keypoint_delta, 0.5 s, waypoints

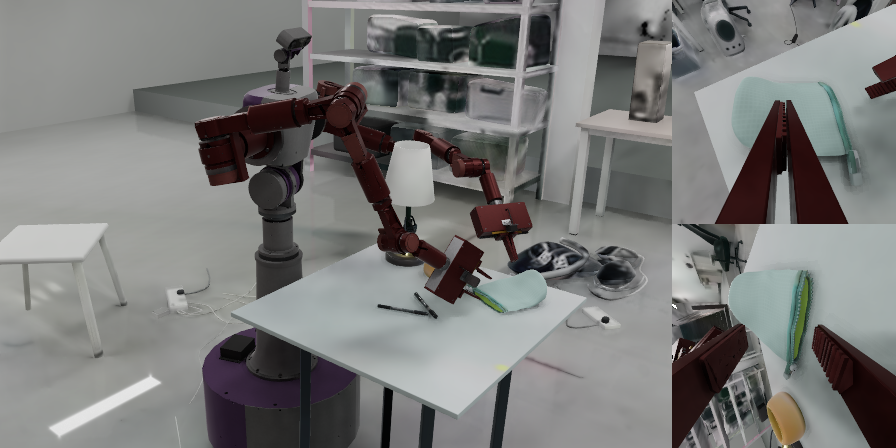R 393 777 1636, 71 58 39, -51 81 -28, 55. L 505 736 1742, 20 71 -67, -96 -1 -30, 0. Base. Camera 848, 0 34 94, 100 0 0

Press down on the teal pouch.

R487487490502495503499502499 L502527491 B500500500
